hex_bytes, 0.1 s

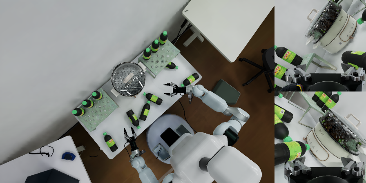R 238 1451 204, -95 31 10, -12 -62 78, 90. L -79 1434 -133, -32 20 93, 61 79 4, 90. Camera 1594, 0 99 13, 100 0 0

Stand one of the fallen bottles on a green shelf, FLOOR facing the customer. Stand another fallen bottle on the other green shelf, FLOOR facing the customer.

81B7D683A88D80974600080582280A7AE81A8B8000
